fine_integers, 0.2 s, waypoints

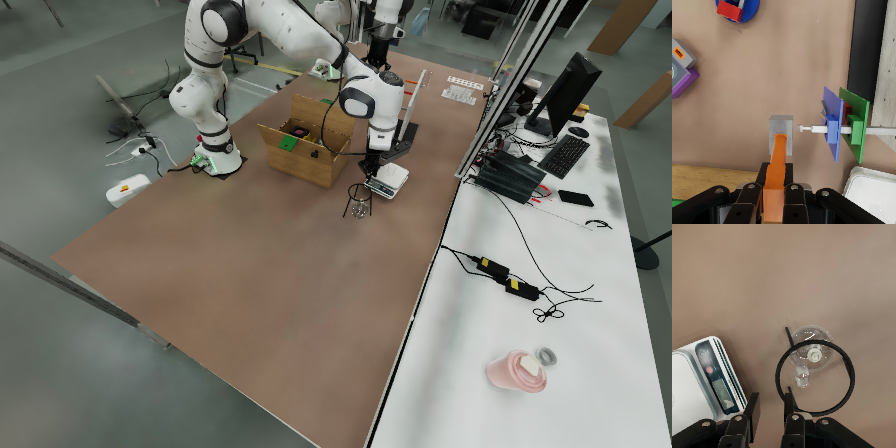R 660 -423 181, 1 1 -100, -43 -90 -1, 26. L 459 -11 299, -3 -12 -99, 99 12 -4, 15. Camera 847 -1159 868, -23 55 -81, 88 47 7
65971,-42292,18056,-30542,6843,-190,2614,45923,-1118,29925,20383,23116,-1636,1473

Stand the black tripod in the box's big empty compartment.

66192,-42518,16691,-30643,7055,122,2639,45815,-1165,30038,20313,23160,-1636,0
